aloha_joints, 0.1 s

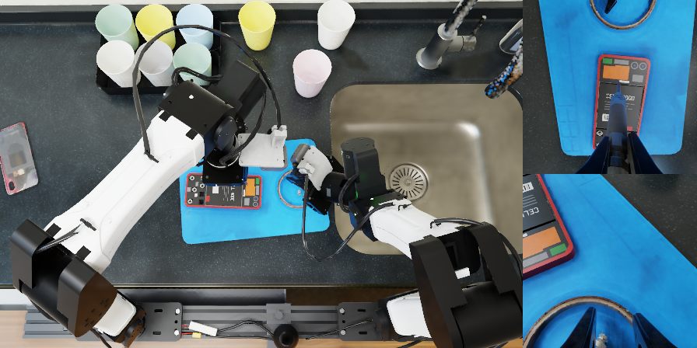R joints 15 91 26 15 -35 -34, 280 -73 29, 35 68 -64, 88 -47 -1, 25. L joints -35 100 89 -75 7 57, 264 40 159, -2 -14 -99, -100 4 2, 14. Camera 55 -14 887, 26 1 -96, 0 -100 -1
[-0.608, 1.754, 1.554, -1.305, 0.122, 0.993, 0.14, 0.268, 1.583, 0.448, 0.263, -0.604, -0.588, 0.26]

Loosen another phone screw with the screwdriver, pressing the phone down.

[-0.570, 1.654, 1.450, -1.294, 0.015, 1.248, 0.00, 0.404, 1.536, 0.448, 0.290, -0.516, -0.471, 0.27]
